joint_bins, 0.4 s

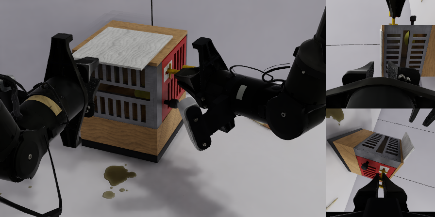R joints 17 111 -34 -5 -67 -106, 429 -154 153, 92 36 -15, 3 31 95, 8. L joints -38 117 -47 0 -66 -89, 411 0 196, 80 -60 -2, -1 1 -100, 26. Camera -233 103 509, 82 -27 -50, -32 -95 0

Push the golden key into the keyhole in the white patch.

128 129 128 128 127 128 9 128 128 128 128 128 128 67
